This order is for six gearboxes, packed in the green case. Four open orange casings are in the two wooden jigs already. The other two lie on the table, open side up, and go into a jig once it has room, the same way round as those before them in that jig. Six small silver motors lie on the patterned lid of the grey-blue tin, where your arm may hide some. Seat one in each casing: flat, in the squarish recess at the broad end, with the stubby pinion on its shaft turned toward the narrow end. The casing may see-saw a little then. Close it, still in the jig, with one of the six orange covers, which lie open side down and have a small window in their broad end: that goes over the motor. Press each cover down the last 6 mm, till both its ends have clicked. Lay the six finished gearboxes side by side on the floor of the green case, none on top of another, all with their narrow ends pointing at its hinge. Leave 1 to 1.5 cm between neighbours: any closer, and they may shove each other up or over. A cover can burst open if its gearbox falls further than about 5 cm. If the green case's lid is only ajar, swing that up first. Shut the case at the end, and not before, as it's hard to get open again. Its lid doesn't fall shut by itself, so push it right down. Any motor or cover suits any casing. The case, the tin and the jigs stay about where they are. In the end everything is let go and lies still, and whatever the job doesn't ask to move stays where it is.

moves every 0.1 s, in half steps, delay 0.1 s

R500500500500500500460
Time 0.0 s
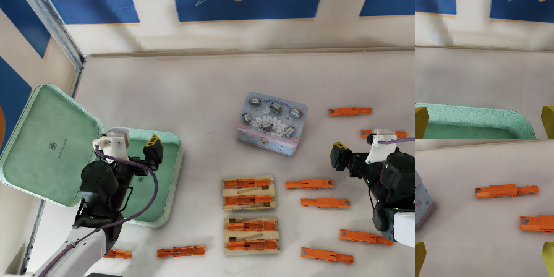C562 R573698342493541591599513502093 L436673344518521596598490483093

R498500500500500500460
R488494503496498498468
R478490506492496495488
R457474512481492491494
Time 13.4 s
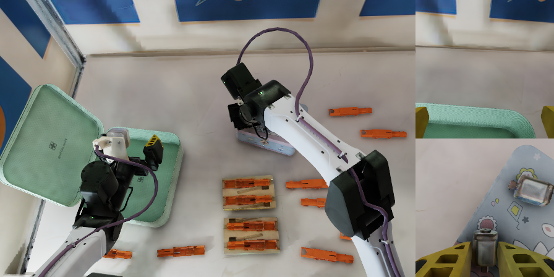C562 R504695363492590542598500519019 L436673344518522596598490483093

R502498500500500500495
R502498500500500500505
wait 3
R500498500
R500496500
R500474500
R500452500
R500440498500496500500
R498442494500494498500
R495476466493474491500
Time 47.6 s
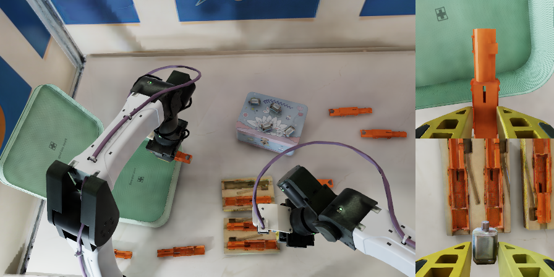C562 R518697286460591506504495600019 L452689339486599501531503595018

R481540461491498509500 L460462499509476513490
R486530477491500507500 L462462497507486511490
R488524479490500505500 L464462497507492511490
R490520479490500503500 L464462497507494511490
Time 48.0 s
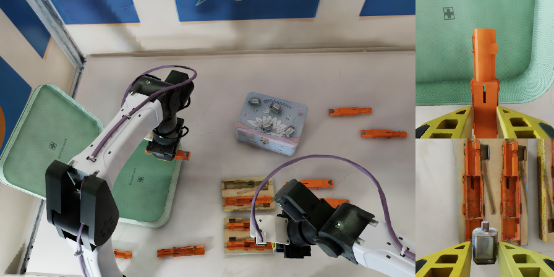C562 R516700284457590507504494600019 L451689339485599501523502597018

R494520476488498501500 L464462497507494511490
R496522474488498501500 L468466499505496510490
R498522474488498501500 L478474500504498506490
R498520478490498501500 L490488501
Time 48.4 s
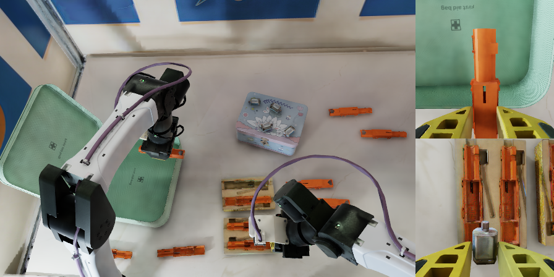C562 R516701283457590506504495600019 L447684339481598504521500598018

R499514486492498501500
R498508494
R498506496 L502504500
R502508498 L502504500
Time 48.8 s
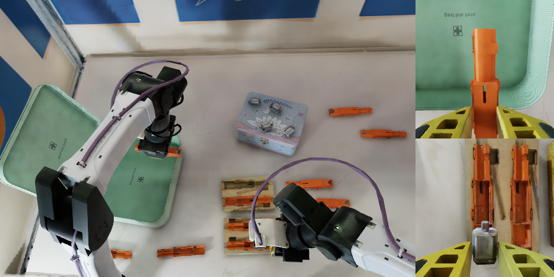C562 R515701281455589503503498600019 L447684339480598504521500598018

R502508498 L502504500
R504506498 L502504500
L502504500
L502504500
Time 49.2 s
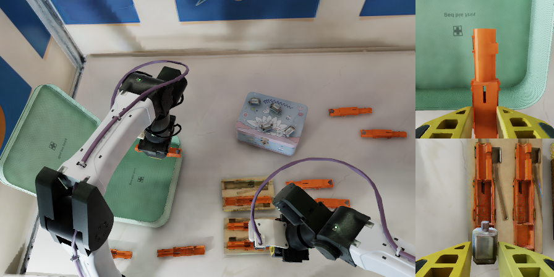C562 R515702281456590503503499600019 L447684339480598504521500598018

L502504500
L502504500
L502504500
L502504500
L502504500
L502504500
L502504500
L502504500
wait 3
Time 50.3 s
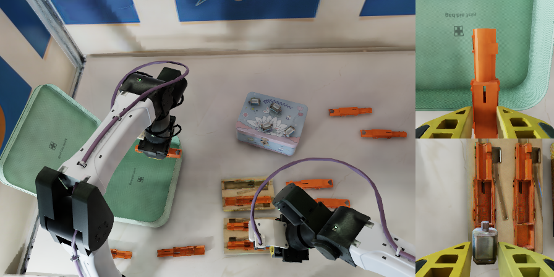C562 R515702281456590502503499600019 L446684339480598504521501598018

L502500502
R500508502 L502500504
R500514502 L500500502
R500524502 L485504509510500497490
R498530506502500500500 L471508516518500497490
R495524510 L446510530534500493490
R493516513 L430504550549500490490
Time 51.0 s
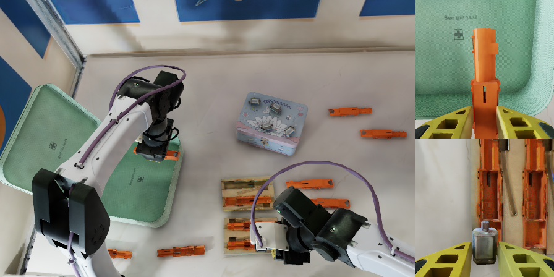C562 R517707280458591500503501600019 L442687338482598507521497598018

R491506515506500504500 L435504559553502490490
R493504515506500504500 L449504568554504492490
R493502513506500502500 L478522570544506494490
R495502510 L495542567538506495490
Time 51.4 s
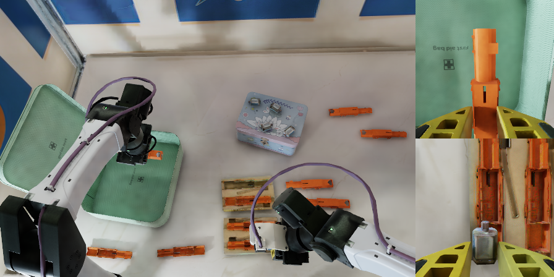C562 R516708280457590501503500600019 L432691341486596525519478596018

R497502510 L505552562532504495490
R497500510 L509554559530502496490
R497502508 L509536557526500496490
R499502508 L506528552520500496490
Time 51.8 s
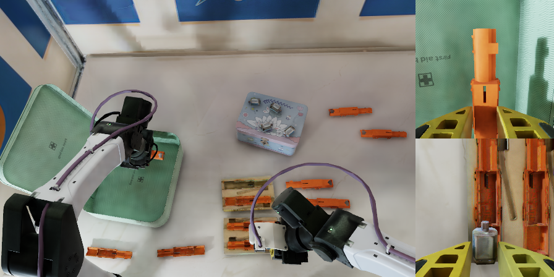C562 R516708281457590502503499600019 L432699345488593534520468593018

R500502506 L506524544514500499490
R502504504 L503528534508500499490
R502504502 L502530526
R502506500 L502532524
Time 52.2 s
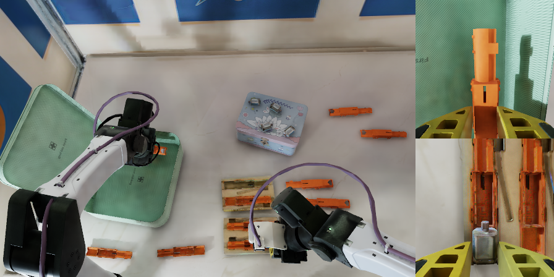C562 R516708281457590503503498600019 L433702348489591539520464591018

R502506502 L500530520
R502508502 L499528518
R504506500 L499524516
R504506500 L499522516
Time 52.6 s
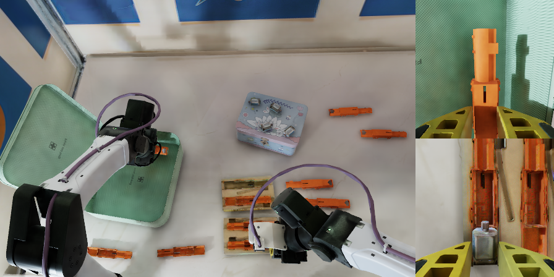C562 R516709281457590503503498600019 L433703349489591539520463591018

R504502502 L499520514
R504500502 L499520514
R506502502 L499518512
R506502500 L499518512
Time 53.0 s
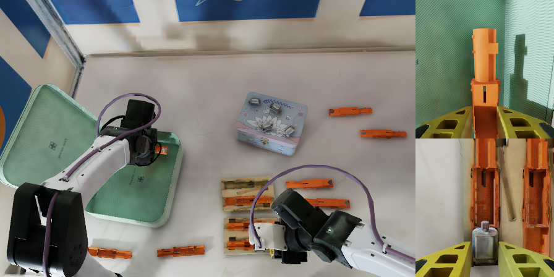C562 R516710281457590503502498600019 L433704350489591540520463591018

R506502500 L499514510
R504502500 L499506508
R504502500 L498500506
R504504500
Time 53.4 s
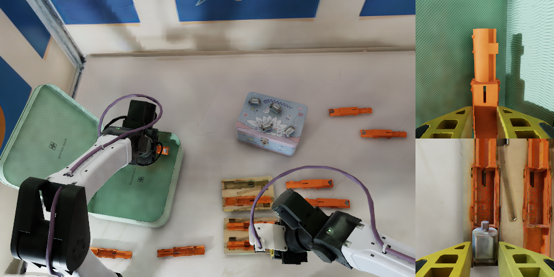C562 R516710281457590503502497600019 L433706351489591540520463591018

R504504500
R504504500
R504504500
R504504500
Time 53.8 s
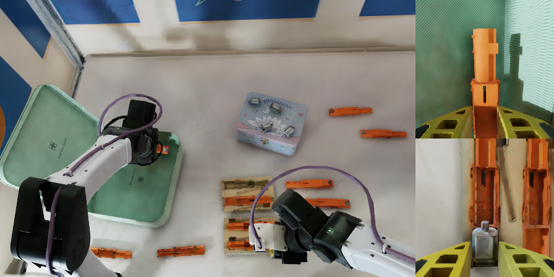C562 R516710281457590504502497600019 L433706351489591540520463591018

R504504498
R504504498
R504504498
R504502498
R504502496
R502502496
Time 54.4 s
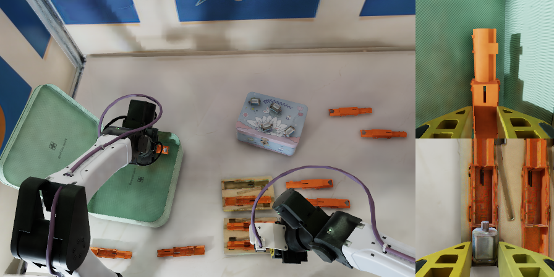C562 R516711281457590503502498600019 L433706351489591540520463591018

hold
hold
R498498498498498500514 L498500500500500500514
R498498498498498500513 L498500500500500500509
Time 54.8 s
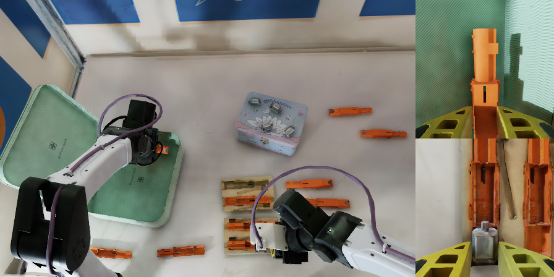C562 R516711281457590503502497600022 L433706351489591540520463591019

R500498498498498500509 L500500500500500500506
hold
hold
hold
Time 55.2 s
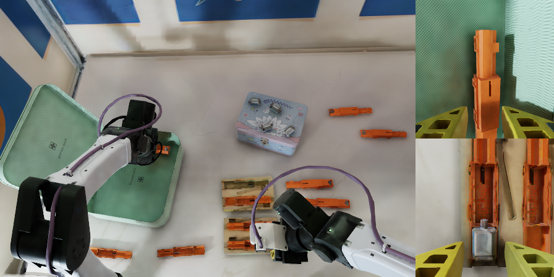C562 R516711281457590503502497600031 L433706351489591540520463591027

hold
hold
hold
R500486498 L500496498
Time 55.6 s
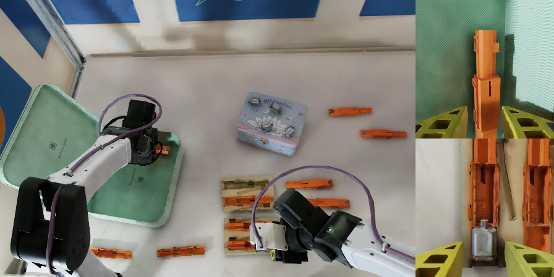C562 R516711281457590503502498600031 L433706351489591540520463591027

R502476496498500498500 L500494496
R502450498 L499480488498500500500
R498424500 L496466480496500500500
R507428509504502502507 L496442472
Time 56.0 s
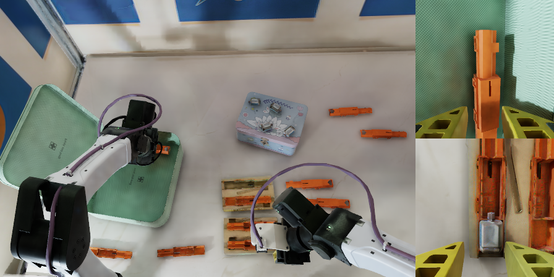C562 R517707280460592499501501600031 L433706351489591539520464591027

R519444515504502502507 L495414466
R553470534502504494500 L496402474
R578486550499506488500 L496408478
R602488572501504484500 L496440480
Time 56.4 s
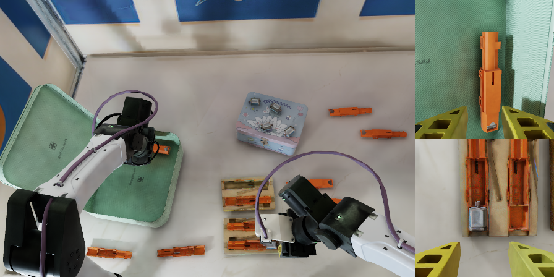C562 R524701286462593501507501600037 L432697348489591539520463591027

R617496581500502480500 L497464482
R623502580498498476500 L499472486
R620504575498496474500 L499470492
R599508558500492476500 L500470496
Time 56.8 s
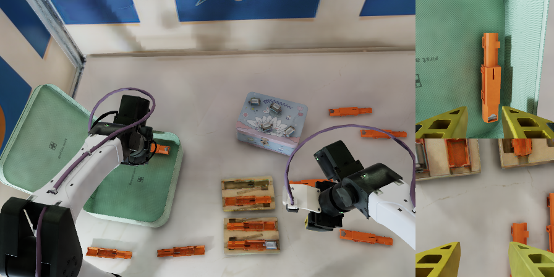C562 R542701301470595502514503599037 L432696346488592537520466592027

R580510544502492478500 L500470498
R552518520501490484500 L500470498
R531522510501492488500 L500476500
R518516505503494490500 L500488500
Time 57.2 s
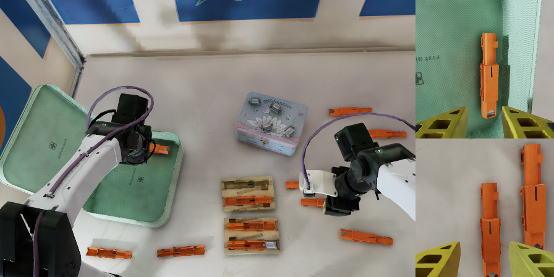C562 R551704306476597500512503599037 L432692346488591539520464591027

R512510505503498492500
R512508505505500492500 L500506498
R510508505504500494500 L500506498
R510508505504500494500 L500504500
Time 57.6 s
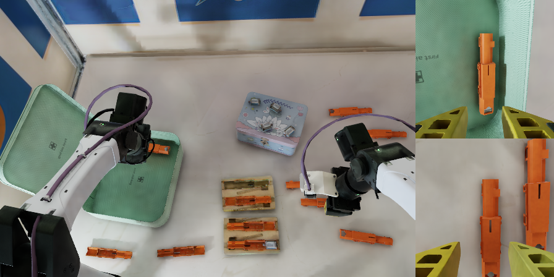C562 R551704306476597499511503599037 L432692346489591539520464591027

R510508505504500494500 L500504500
R510506503504500494500 L500504500
R508506501 L500504500
R506506500 L500504500
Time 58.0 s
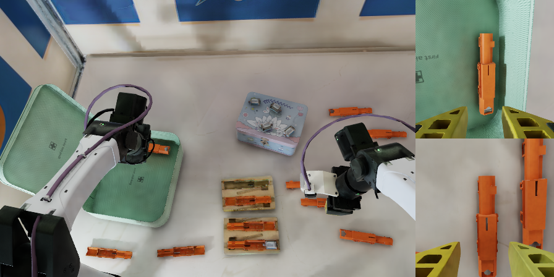C562 R552705307479598501511501599037 L432692346489591539520464591027

R502502498 L500504498
L500504498
L500504498
L500504498
